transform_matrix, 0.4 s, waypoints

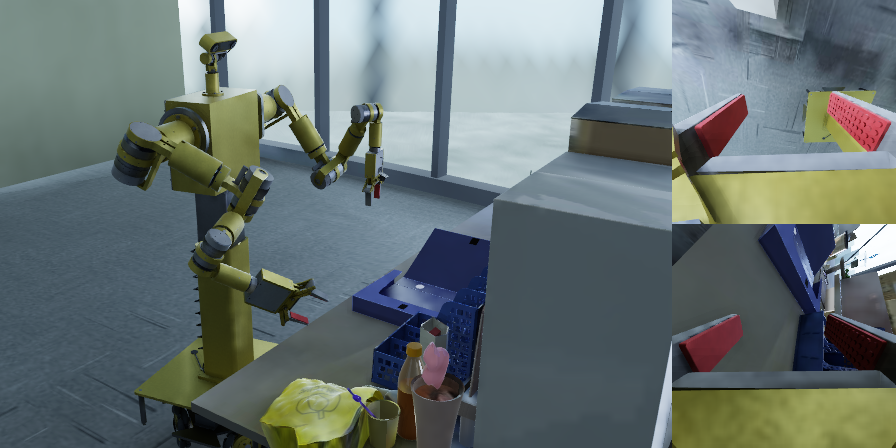R 551 -416 104, 62 60 -51, 58 9 81, 83. L 401 432 129, -3 2 -100, 0 -100 -1, 83. Base. Camera 1221 -1900 941, -36 87 -34, 92 38 0
right matrix: -0.527 0.583 0.618 0.551 0.796 0.086 0.599 -0.416 0.296 0.808 -0.510 0.104; gripper: 0.083
left matrix: 1.000 -0.003 -0.027 0.401 -0.003 -1.000 0.015 0.432 -0.027 -0.015 -1.000 0.129; gripper: 0.083
base: 0.000 0.000 0.000

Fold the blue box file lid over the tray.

right matrix: -0.254 0.736 0.627 0.553 0.694 -0.314 0.648 -0.359 0.674 0.600 -0.431 0.088
left matrix: 1.000 -0.004 -0.027 0.401 -0.004 -1.000 0.016 0.432 -0.027 -0.016 -1.000 0.129
